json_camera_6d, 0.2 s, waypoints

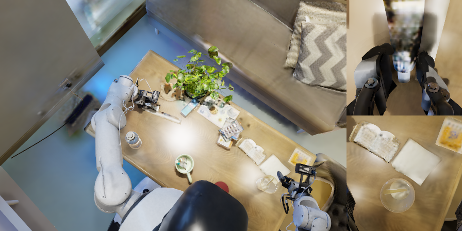R 527 265 1064, 16 -43 89, 97 23 -7, 119. L -149 -65 1426, 43 34 83, -25 93 -26, 26. Camera 1377, 0 -26 -97
{"right": {"position": [0.527, 0.265, 1.064], "rotation": [0.177, -0.874, -0.452, 0.971, 0.230, -0.065], "gripper": 0.119}, "left": {"position": [-0.149, -0.065, 1.426], "rotation": [0.866, 0.097, -0.490, -0.249, 0.934, -0.255], "gripper": 0.026}}

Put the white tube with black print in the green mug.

{"right": {"position": [0.527, 0.265, 1.064], "rotation": [0.177, -0.875, -0.451, 0.971, 0.230, -0.066], "gripper": 0.120}, "left": {"position": [-0.149, -0.070, 1.407], "rotation": [0.867, 0.096, -0.489, -0.248, 0.934, -0.256], "gripper": 0.015}}
